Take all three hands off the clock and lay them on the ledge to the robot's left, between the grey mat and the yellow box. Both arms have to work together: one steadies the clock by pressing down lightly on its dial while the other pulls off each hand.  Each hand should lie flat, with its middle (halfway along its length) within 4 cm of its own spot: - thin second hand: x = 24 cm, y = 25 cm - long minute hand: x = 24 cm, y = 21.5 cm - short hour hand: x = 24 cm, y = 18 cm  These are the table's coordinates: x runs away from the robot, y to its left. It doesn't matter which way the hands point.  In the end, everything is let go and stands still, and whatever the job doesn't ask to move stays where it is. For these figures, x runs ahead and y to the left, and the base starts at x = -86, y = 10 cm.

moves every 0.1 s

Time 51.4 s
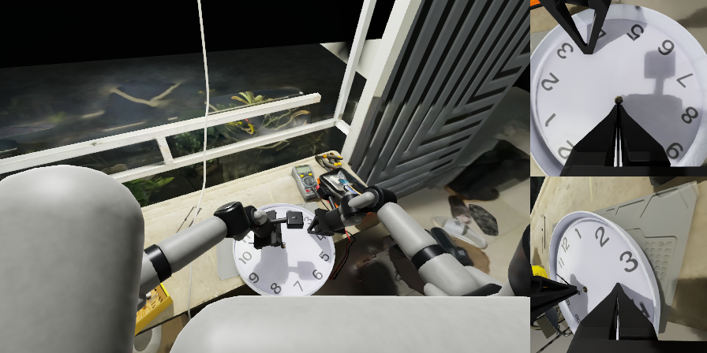C547 R537666348446583516584552519000e585596270 L515662335548588500499501400003e437588271

R502503499 L499484500
R503502499 L499487499
R503503499 L499492498
R502503499 L499496498
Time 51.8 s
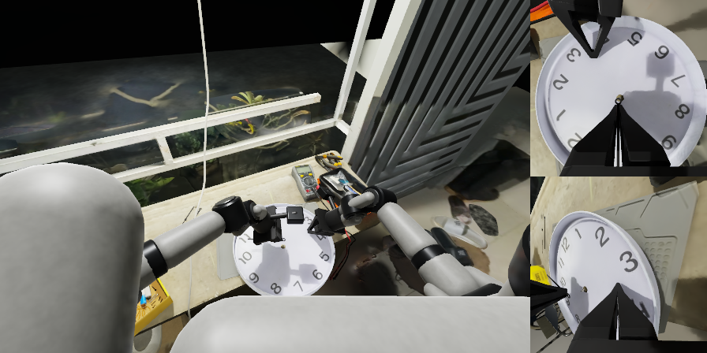C547 R537666348446583516584552519000e585596270 L514658335548588501499502400003e435587271

R502502499 L500498497
R503503499 L500498497
R503503499 L500498498
R503503499 L500499499
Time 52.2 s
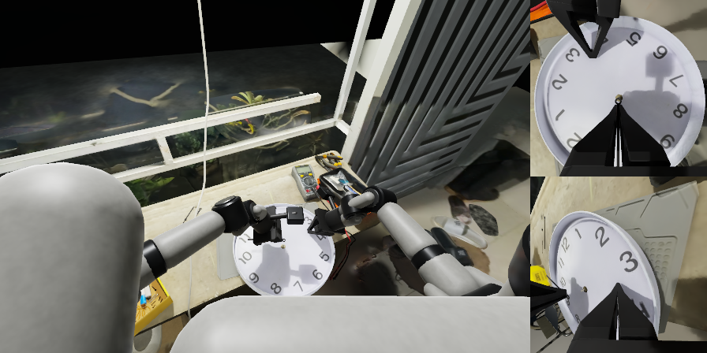C547 R537666348446583516584552519000e585597270 L514658335548588500499501400003e434586270

R503502499
R503502499
R502502499
R502503499
R502502499
R502502499
R502503499
R502492499 L490495496500495500497
R503481498 L480490492500490500497
R508470495499500500540 L463485488500482500497
R510466493499499502540 L450483483499477501497
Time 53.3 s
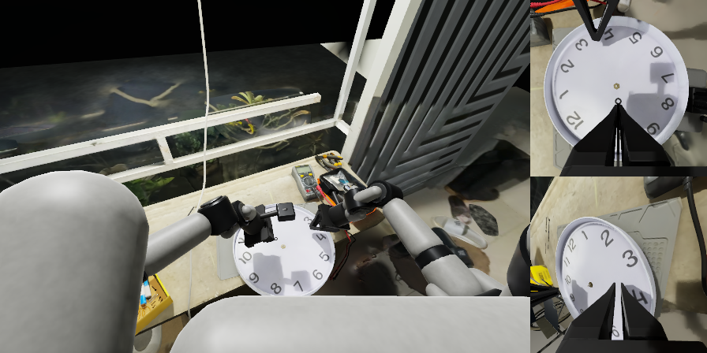C547 R540659347448584516585550518018e586597268 L506651332548587508516500401003e428584264

R517471489499499501532 L441479482498474500497
R519474486499499501511 L438478481497474499497
R516478486 L436477483496474499497
R514481488 L438479482494475499497e467455473
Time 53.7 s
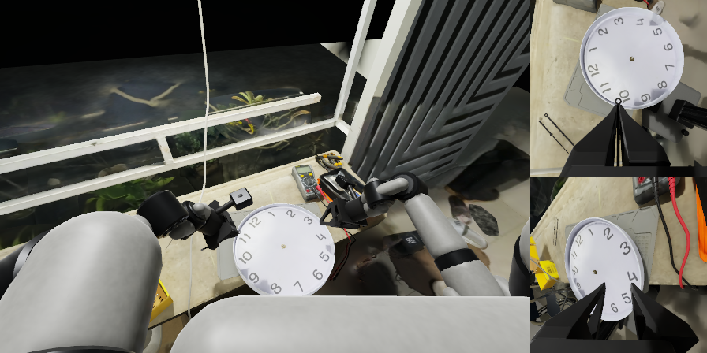C547 R548649344448584516585550518039e590597264 L481639328545586523551496414003e415576249

R505489492e512493495 L439480484493475498497e467440482
R500496495e513491499 L435476489494474498497
R499499497 L430481500494472498497e501505459
R500495500 L428490499491468493497e510523461
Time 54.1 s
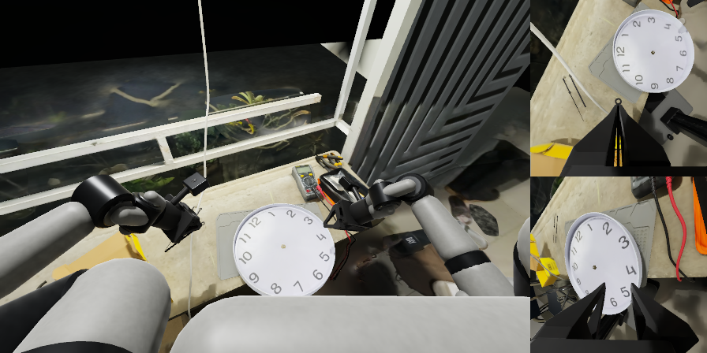C547 R549649342448584515585550518039e593595262 L458629329539586532575490435003e409566242

R497494501 L430509517492469492497e505512489
R497495500e509492502 L445525533494476492497
R498496500e511490503 L466529543497486495497
R502498500 L475510541503492500497
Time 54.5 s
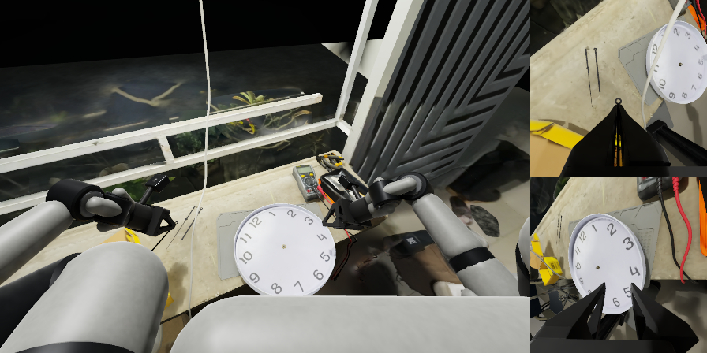C547 R549647342447583515584551519039e595593263 L441641337540586532588474461003e410568246

L478512548504494501497
L486529554502492499497
Re511489502 L499538559501492496497
Re512487503 L526529557503495495497
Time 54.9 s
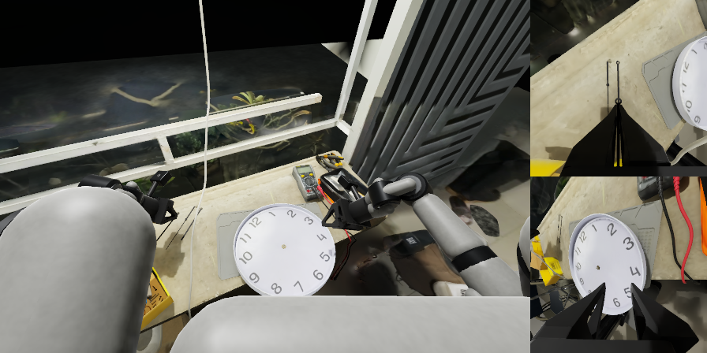C547 R548648341446583514584551519039e596592263 L436655354537586535591473469003e418575261

R503499500 L541527548502497497497
R502499502 L547524534502499498497
L540521524
Re509489503 L522517515
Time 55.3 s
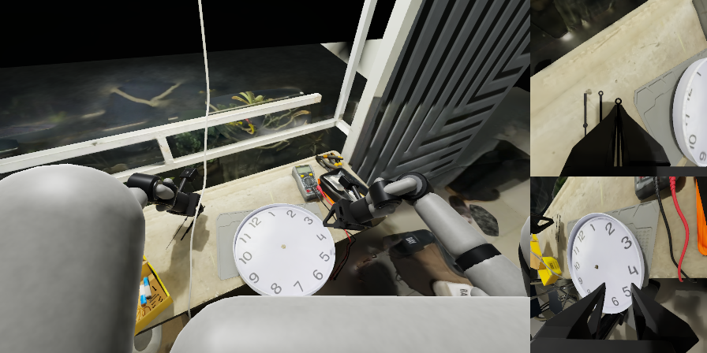C547 R548648342447583515584551518039e598590264 L453664366540584536590470469003e431584273

Re510487504 L511515511
L503517505
L500518502
L501511501500500500514
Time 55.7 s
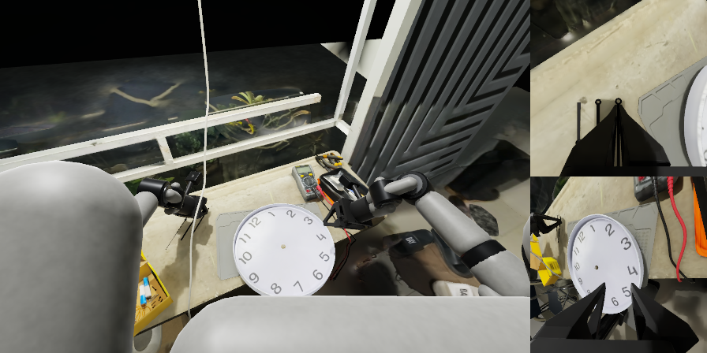C547 R549647342447583515584550519039e600588265 L454670367538585537591472470004e435585276

L501504501500500500514
L500499503501500500512
L499501502
L499501501
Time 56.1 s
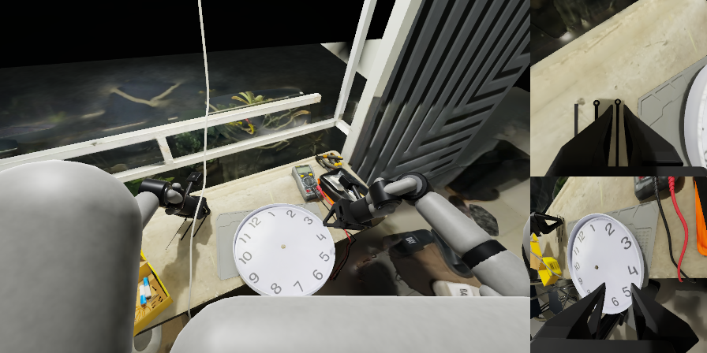C547 R549648342447583515584550518039e600588265 L454670368539584537591471470016e435586276

L499501501
hold
hold
hold
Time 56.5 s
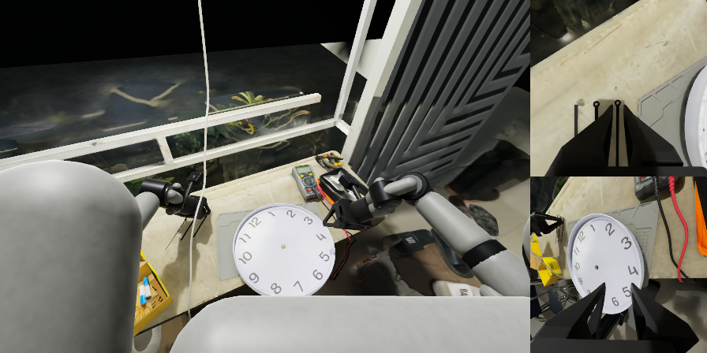C547 R549648342447583515584550519039e600588265 L455670368539584537591472470016e435586276

hold
hold
L497489499500500500524
L495477498500500500524
L476470490500499501514
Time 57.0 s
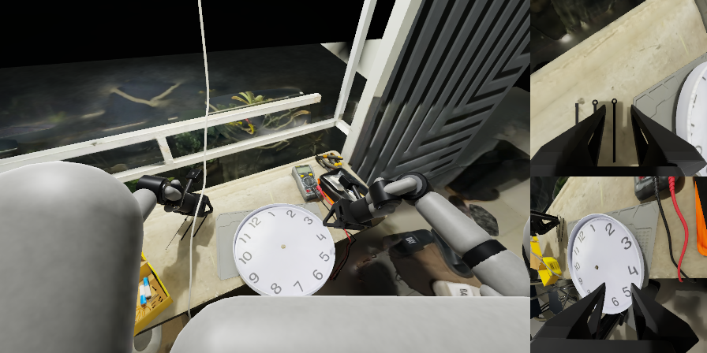C547 R549648342447583515584550519039e600588265 L454664368540584538590471469038e432584274

L457470482
L447476474
L450479472
L466483478
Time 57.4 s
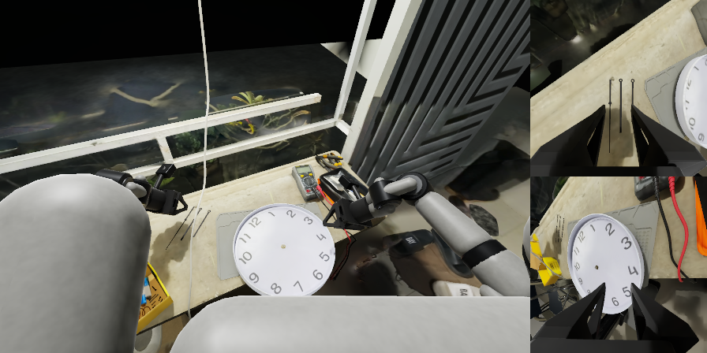C547 R549648342447583515584550519039e600588265 L435654361537584539592473471039e421578265

L475488483
L491494490
L500498495
L503499498
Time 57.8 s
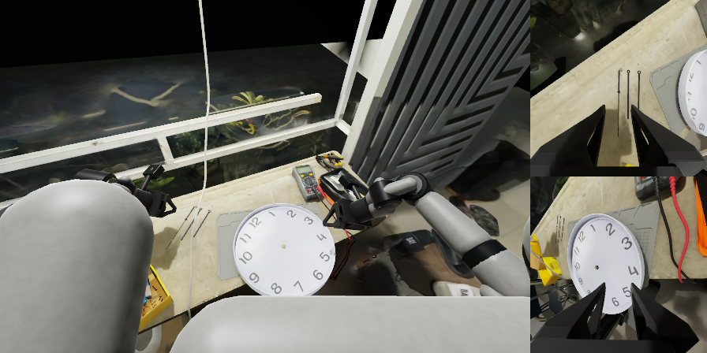C547 R549648342447583515584550519039e600588265 L430652357537585538592473471039e418575263

L504498499
L504498499
L503498499
L501499499
hold
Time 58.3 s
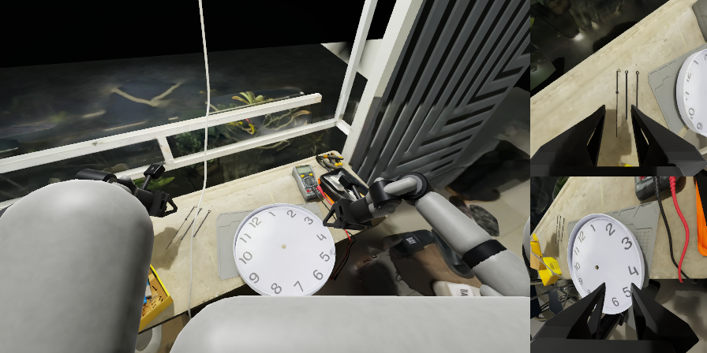C547 R549648342447583515584550519039e600588265 L431652357538585538591473470039e418575262

hold
hold
hold
hold
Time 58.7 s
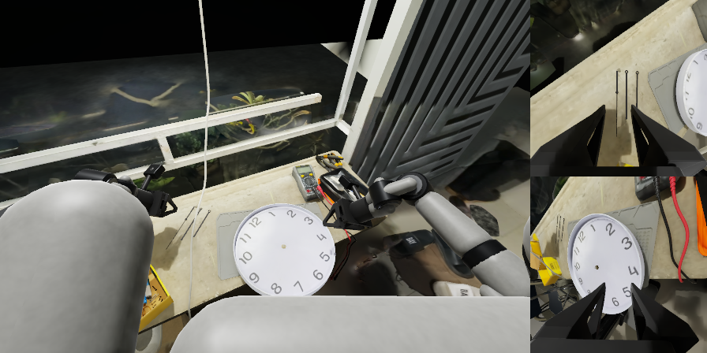C547 R549648342447583515584550519039e600588265 L431652357538585538591472470039e418575262

hold
hold
hold
hold
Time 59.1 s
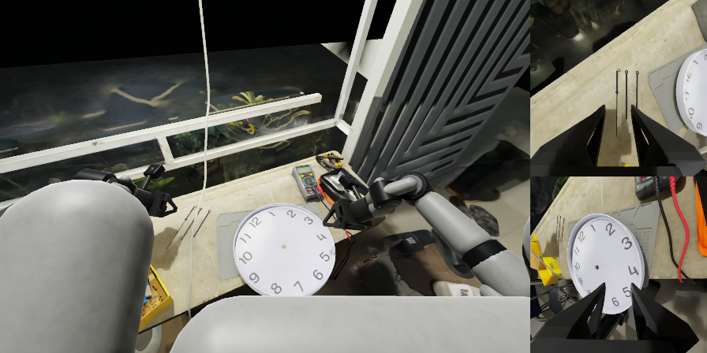C547 R549648342447583515584550519039e600588265 L431652357538585538591472470039e418575262

hold
hold
hold
hold
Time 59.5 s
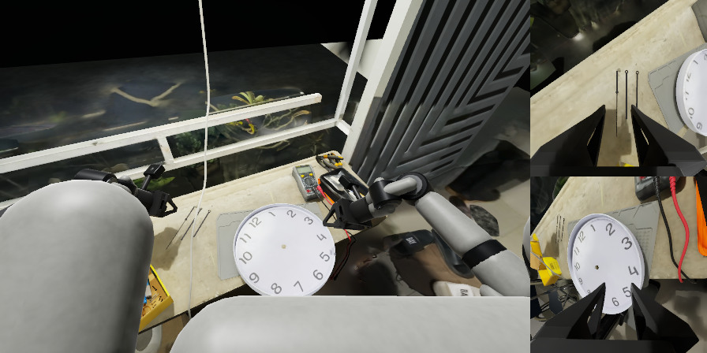C547 R549648342447583515584550519039e600588265 L431652357538585538591472470039e418575262

done
